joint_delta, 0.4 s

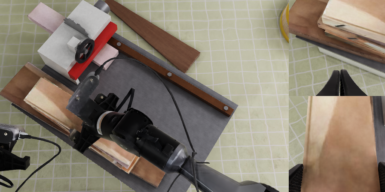R joints 54 115 -105 3 45 -6, 310 155 197, 33 55 -77, 86 -51 0, 70. L joints 16 52 -52 -23 59 34, 249 296 248, 64 -14 -76, -21 -98 0, 0. Camera 88 11 934, 36 0 -93, 0 -100 0

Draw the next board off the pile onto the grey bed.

R498410594493498509484
